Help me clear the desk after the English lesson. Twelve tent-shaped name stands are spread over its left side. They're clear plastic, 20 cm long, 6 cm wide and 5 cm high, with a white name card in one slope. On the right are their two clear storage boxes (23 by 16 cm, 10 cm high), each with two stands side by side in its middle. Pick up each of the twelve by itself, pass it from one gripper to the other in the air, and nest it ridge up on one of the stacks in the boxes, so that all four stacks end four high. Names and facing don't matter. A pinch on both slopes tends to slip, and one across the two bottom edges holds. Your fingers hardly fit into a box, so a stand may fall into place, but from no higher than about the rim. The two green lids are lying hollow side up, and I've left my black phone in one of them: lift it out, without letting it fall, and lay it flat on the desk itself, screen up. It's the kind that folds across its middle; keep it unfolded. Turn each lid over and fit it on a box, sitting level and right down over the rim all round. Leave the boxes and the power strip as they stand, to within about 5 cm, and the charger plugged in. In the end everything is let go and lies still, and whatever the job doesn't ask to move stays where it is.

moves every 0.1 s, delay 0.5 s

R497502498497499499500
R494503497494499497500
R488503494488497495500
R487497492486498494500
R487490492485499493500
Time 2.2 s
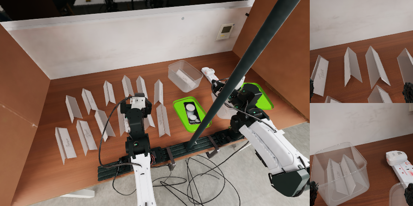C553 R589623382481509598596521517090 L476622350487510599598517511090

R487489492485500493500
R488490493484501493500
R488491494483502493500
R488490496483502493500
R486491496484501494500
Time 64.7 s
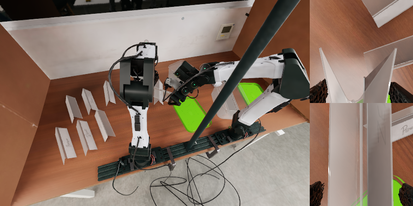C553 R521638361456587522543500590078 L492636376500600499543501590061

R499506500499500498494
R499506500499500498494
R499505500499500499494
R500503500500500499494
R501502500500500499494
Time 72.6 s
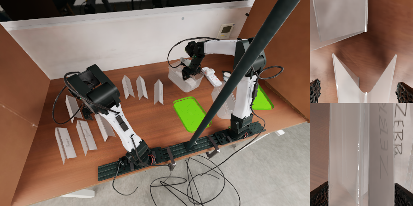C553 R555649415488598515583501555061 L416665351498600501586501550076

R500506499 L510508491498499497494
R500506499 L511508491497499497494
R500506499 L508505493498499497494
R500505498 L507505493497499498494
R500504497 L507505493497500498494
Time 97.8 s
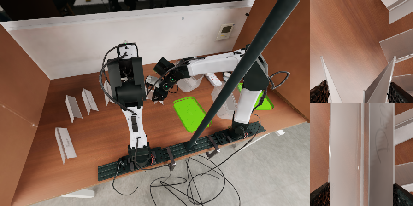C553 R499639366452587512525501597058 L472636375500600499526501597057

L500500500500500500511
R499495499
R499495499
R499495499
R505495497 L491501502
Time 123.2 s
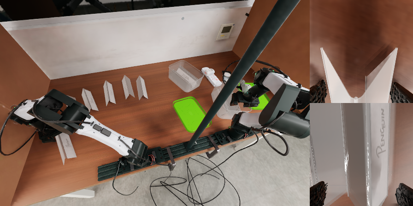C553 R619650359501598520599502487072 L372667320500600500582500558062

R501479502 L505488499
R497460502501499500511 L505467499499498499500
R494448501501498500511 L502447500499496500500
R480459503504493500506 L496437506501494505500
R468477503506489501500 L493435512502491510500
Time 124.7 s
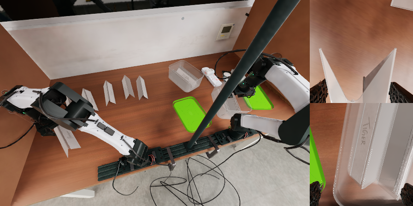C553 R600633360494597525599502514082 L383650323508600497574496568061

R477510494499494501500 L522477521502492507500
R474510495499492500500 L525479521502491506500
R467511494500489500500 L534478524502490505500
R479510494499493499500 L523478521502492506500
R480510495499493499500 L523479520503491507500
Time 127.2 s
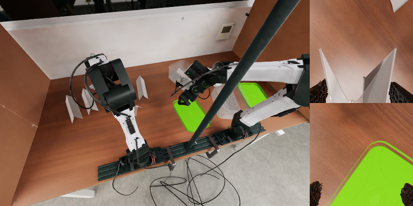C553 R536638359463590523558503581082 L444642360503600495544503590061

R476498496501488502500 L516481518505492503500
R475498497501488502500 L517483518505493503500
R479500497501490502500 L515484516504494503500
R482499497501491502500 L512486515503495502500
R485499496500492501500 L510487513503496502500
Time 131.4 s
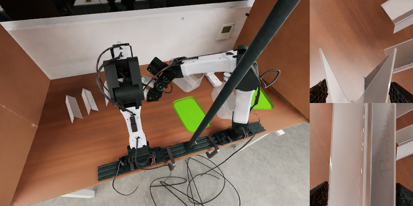C553 R491639365452587511523500597064 L466636373501600499526501596061

R502502500500500500507 L499499500500500500515
R502502500 L499499500500500500515
R501502500 L500500499500500500509
R501502500 L500501498
R501502500
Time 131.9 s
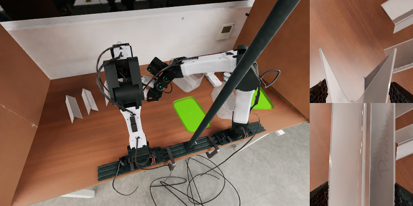C553 R491639365452587511523500597061 L466636373501600499526501596061

R501502500
R508501498 L491501500
R514500497 L481501502
R526496495 L476503508501505502500
R533484495502500504500 L471508512502510503500
R524475498503500506500 L479512509500510503500
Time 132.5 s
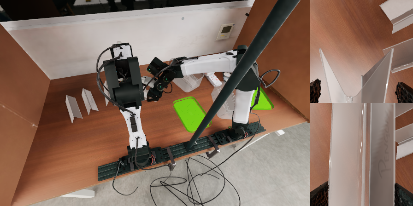C553 R492639365452587511524501597061 L466636374501600499526500596075

R525474507503502506500 L489517509501513504500
R531480511503504505500 L497517510503515505500
R533485511502504504500 L501518505501515505500
R529483520503506505500 L506519500500517506500
R526483528503509505500 L510516502502519507500
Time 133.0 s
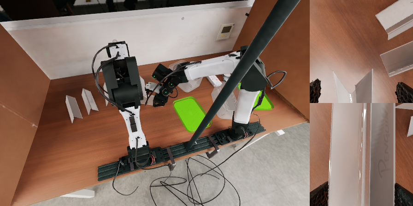C553 R501645360457590509524502597061 L461634375500600502531498595075

R523485530503509505500 L510513501502518507500
R523486531502510505500 L509511500502517507500
R524486533503511504500 L509511501503518507500
R523485531503511504500 L508512500503517506500
R524485532503511504500 L509512501502518507500
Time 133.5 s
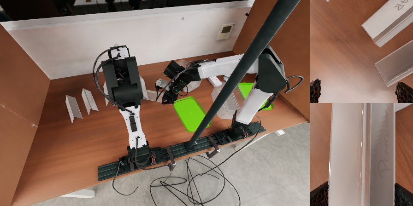C553 R514642364457590513531501595061 L461639380496599509546494588075

R525485534503512504500 L510513501503518507500
R524486532503512504500 L510512501502517507500
R525486532503512504500 L509512500502518507500
R526486533503513504500 L509512502503518508500
R524486532503512504500 L509512500503517507500
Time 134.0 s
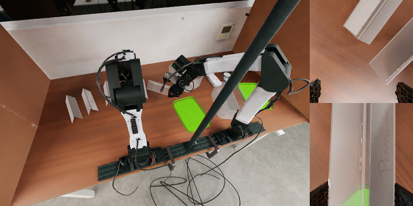C553 R524642376460589520545501589061 L466642382492598518564491576075

R524486533504513504500 L510513499502518507500
R524485535504513503500 L510513500503518508500
R523486534503513503500 L509512501503517507500
R523486536503513503500 L510513500502518507500
R522486538504513503500 L509513501503518507500
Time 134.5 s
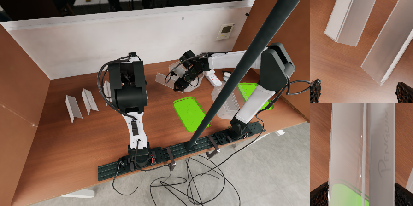C553 R535642389464589526560501580061 L471645385490596527580491560075

R521487537503512502500 L510513500502517507500
R513488528503509502500 L507510498501512506500
R510487525504508502500 L506509498501511505500
R510487523503507502500 L505508498501510504500
R511487525504507502500 L505509498501509504500
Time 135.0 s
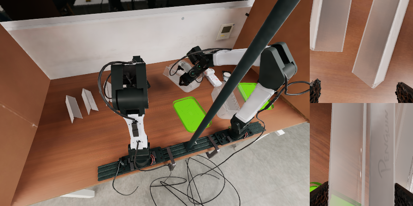C553 R545642399468589532572501569061 L475648388490593537591493541075

R511487524504507501500 L505509498501508504500
R509488520503506501500 L505508497500507503500
R507488520504505501500 L504507497500506503500
R507488518503505501500 L503507498500506503500
R508488518503505501500 L503508498500506502500
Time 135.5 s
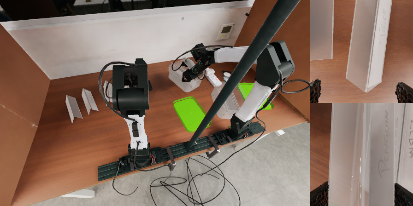C553 R551642407471589536579502561061 L478650389491590542596497528075

R508488518503505501500 L503508497500505502500
R507488516503504501500 L503508496500504502500
R504488513503503501500 L503508496499504501500
R503488511503502501500 L502507496499503501500
R502488510503502501500 L502506497
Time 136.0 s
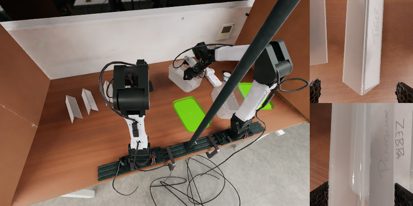C553 R553642411473589537582501557061 L480651390492589544598499521075

R502488510503502501500 L502506496
R503488511503502501500 L502505497
R502491509503502501500 L501503498
R502495505
R501498502
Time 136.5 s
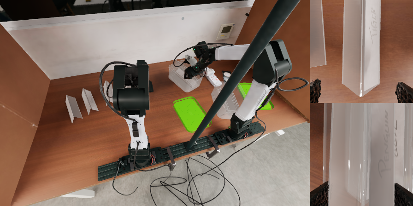C553 R555642413474589538583501555061 L480652390492589545598500518075

R500498501
R500498501
R500498501
R499498501
R500498501
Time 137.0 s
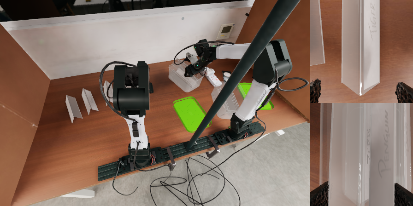C553 R555639415474588541584501554061 L480653389492589544599501516075

R499498501
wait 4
R500503500498499498500 L500506503
R500506501495498497500 L499511507
R500513500491497494500 L498521511
R501522498487496491500 L498533513497499500500
R501525498486495490500 L497537514496499500500
R500524500487495490500 L496534515497498500500
R500521500490495492500 L497524514
R500519499491495493500 L497517513
R499518497494495495500 L497511512
R498519497496496497500 L497510511
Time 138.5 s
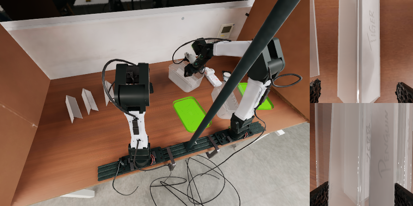C553 R555641416478592532584501554061 L480658393492588546599500516075

R499515496497497497514 L497508509500499500495
R499512496498497498511 L497506507500499500495
R499511495498497498505 L497506506499499500494
R499511494498497498500 L497506506499499500494
R499511493497497498500 L497506505499499500494
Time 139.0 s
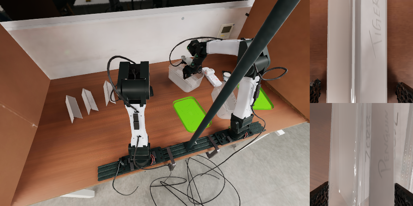C553 R555647417485597521583501556061 L480666395492589545599501516075

R500511493497497498500 L497506505499499500494
R501511493497498498500 L497506504499499500494
R501509494497498498500 L497506501498499500494
R501508494497499499500 L497506500498499500494
R501506494 L498506499498499500495
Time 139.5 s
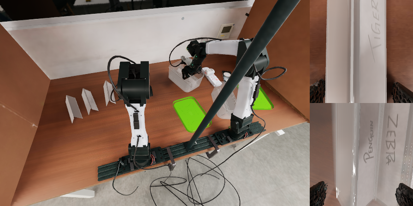C553 R555648418485597522583500556072 L480667396492589546599500516066

R500504495 L498506498498499500495
R500494497 L499497497498499500507
R499486498 L499487497
R498468500 L499474497498504500500
R495450506503499502500 L499461500501508500500
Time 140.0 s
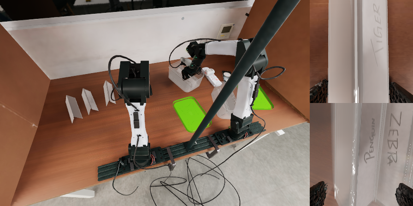C553 R556649417486597520582500558072 L480667398492588546599500517061

R491447505507493505511 L500453504504516500500
R489452499508486507511 L499447509507522499500
R489463489507481508506 L499446511508526499500
R487466486507478510500 L502448508507528499500
R487473483507476510500 L507452505507530499500
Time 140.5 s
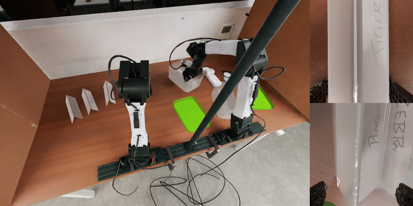C553 R557648413489599513581501558072 L480666395492591541599502515061

R487480481506476510500 L510454502508530499500
R487484481505475510500 L513456499509530499500
R487484480505475511500 L514457497509530498500
R486483481506475511500 L516459494509530498500
R487482481506475511500 L518461493509530498500
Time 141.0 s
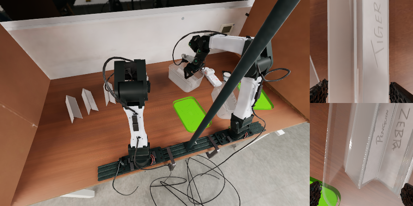C553 R556639411483598514570502571082 L480655394504592538599500490061

R487481482506475511500 L520463491509530498500
R487482482506475512500 L521464490509530498500
R487483481506475512500 L522464489509530498500
R487483480505475512500 L523464489510530497500
R487483480505475512500 L523465489510530497500
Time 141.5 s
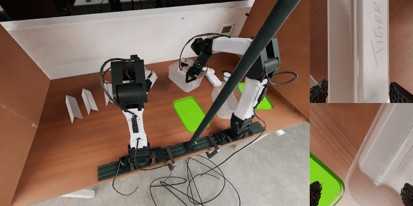C553 R554639403473596508547506588082 L485648390519592533590497456061

R488483479505475512500 L525465488510530497500
R489483479505476511500 L526466489510529497500
R489483480505479510500 L525468490510526496500
R489483482504482510500 L521469492510523496500
R491484487503487508500 L516473496509516497500
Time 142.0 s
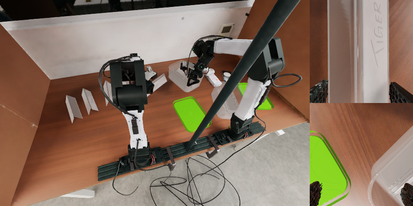C553 R552639397463593500518507598082 L490644383532592523570494429061

R492484489503490508500 L515474497509513497500
R493484489503491507500 L514475496507512497500
R493485488503491507500 L514474495507512496500
R493485488503491507500 L514474496507512496500
R493484489502491507500 L515476496507511496500
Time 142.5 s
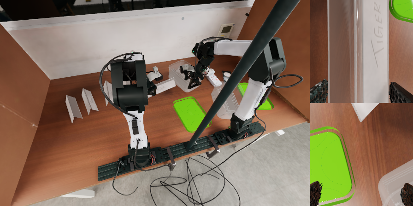C553 R550639391458590492492505600082 L496640378539591514546494411061

R493484489502492507500 L515477495507511496500
R493484492502494507500 L513478496506509496500
R494485494502496506500 L510479498506506497500
R495485494502498505500 L509479500506504497500
R495485495502499505500 L508481500505503497500
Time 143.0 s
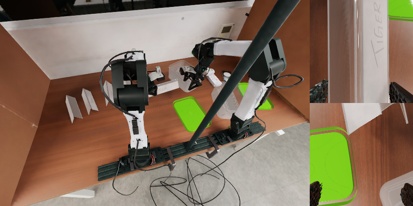C553 R550639389456589488482504598082 L499638376541591510534495406061

R495485495501499505500 L508481500505502497500
R495485495501499505500 L508481500505502497500
R496487496501499504500 L507483500505502497500
R497491498501500503500 L504487500504501497500
R498496499 L502494499
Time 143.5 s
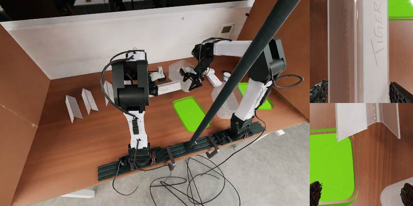C553 R549639387455589486476503597082 L500637375542590508528496404061

hold
hold
L499502499
L499502499
L499502499
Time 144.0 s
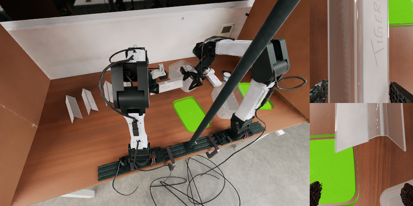C553 R548635386452587487475501597082 L502632375545589512526500403061

L499502499
L499502499
L499502499
L499502499
L499502499
R494499501500499498500 L499502499
R487497501501498497500 L500502499
R476496502502497496495 L500502499
R470496505503498496495 L500502499
R477500506501500496500 L500502499
R480504504500501497500 L500502499
R477502501 L502501499
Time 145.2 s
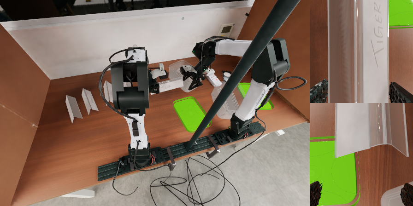C553 R547635385452587486474501597082 L502631375545588512526500403061

R474501500 L503500499
R472500499500498503500 L504499500
R472498499500498505500 L505498501
R471497498499497506500 L507497501500501497500
R470497497498496507500 L508497501500502497500
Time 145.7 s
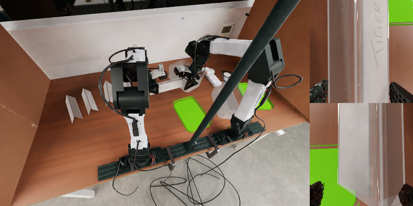C553 R541634384458590487474502596078 L501632374543589511526500404061

R468496496498495508500 L508497501501502497500
R466496495498494509500 L508497501501502497500
R465495494498493509500 L508497501501503497500
R466494494498493510495 L508497501501503496500
R467493494498492511495 L509496501501503496500
